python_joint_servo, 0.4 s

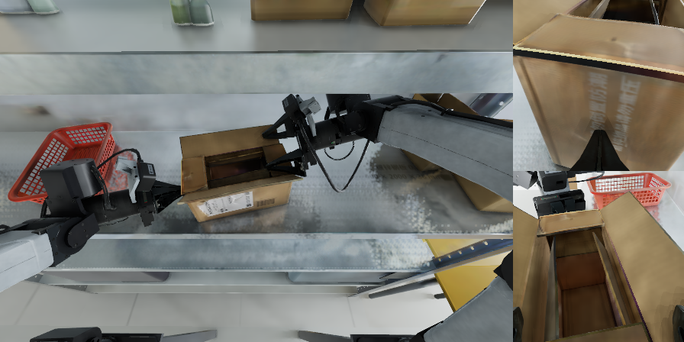R joints 18 107 89 -35 -68 -50, 363 -31 159, -7 95 -29, 100 6 -2, 98. L joints 2 72 31 9 60 28, 302 175 84, 46 -85 -27, -88 -48 2, 0. Camera 58 -4 465, 62 1 -78, 0 -100 -1
right.servo_j([0.311, 1.866, 1.547, -0.605, -1.191, -0.865])
right.gripper.move(0.098)
left.servo_j([0.033, 1.265, 0.537, 0.165, 1.041, 0.484])
left.gripper.move(0.000)

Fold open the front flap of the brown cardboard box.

right.servo_j([0.311, 1.865, 1.559, -0.617, -1.181, -0.865])
